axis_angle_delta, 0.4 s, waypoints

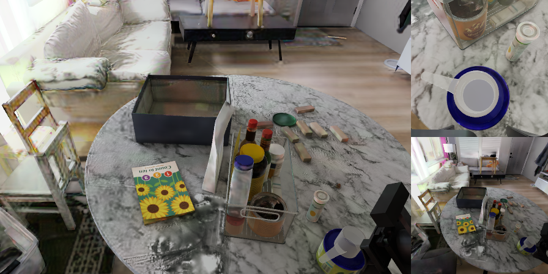R 277 13 57, 62 8 -78, 13 -99 0, 74. Camera 286 447 585, 60 -51 -62, -63 -78 3

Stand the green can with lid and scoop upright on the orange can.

position: 2.5 0.3 -0.2; rotation: 0.99 -0.15 0.01 0.2; gripper: 7.4
